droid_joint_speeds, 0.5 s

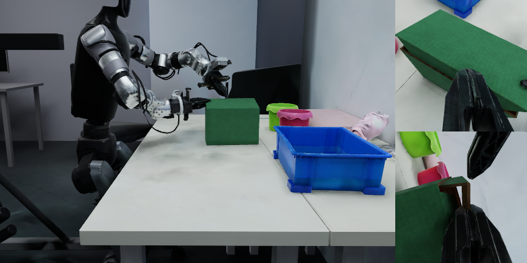R joints -46 -29 82 -15 -11 56 -48, 312 8 133, 93 36 8, 1 -25 97, 2. L joints -58 50 -35 1 -52 43 -23, 370 46 155, 48 -68 -56, -81 -58 1, 0. Camera 307 -1138 272, -2 98 -20, 100 2 0

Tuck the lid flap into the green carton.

[0.00, 0.00, 0.00, 0.00, 0.00, 0.00, 0.00, 1.00, -0.22, -0.16, -0.07, 0.13, -0.03, 0.27, 0.13, 1.00]
